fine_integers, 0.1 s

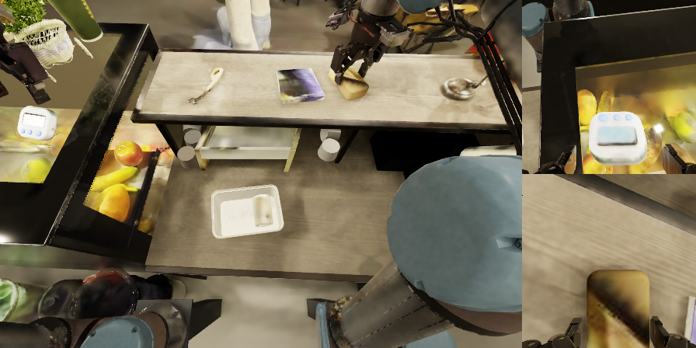R 631 -236 328, -1 0 -100, -34 94 1, 72. L 447 488 432, -34 7 -94, 21 98 0, 88. Camera 109 21 747, 46 -1 -89, -1 -100 0
63138,-23602,32787,5458,-30853,-87,7172,44658,48813,43221,-2939,-27768,-550,8759

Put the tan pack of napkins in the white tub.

63140,-23593,32746,5479,-30885,-77,3031,44662,48830,43207,-2920,-27773,-538,8760
